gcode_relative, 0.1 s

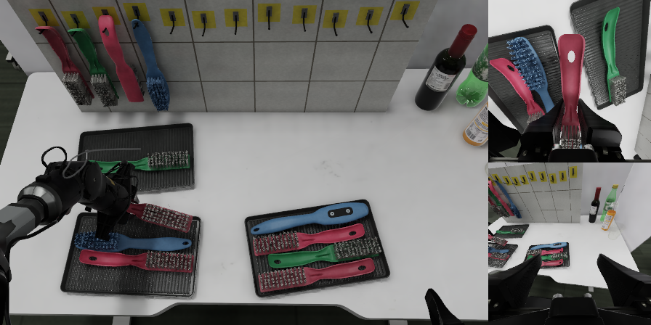R 102 -283 259, 86 16 -48, 13 -99 -10, 99. L 289 261 79, 18 -9 -98, 95 -26 20, 23. Camera -6 -2 853, 46 4 -89, 3 -100 -3

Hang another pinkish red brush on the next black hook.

T2 G91 G1 X7.1 Y-2.5 Z4.5 A0.1 B-2.9 C-2.5 S0.0
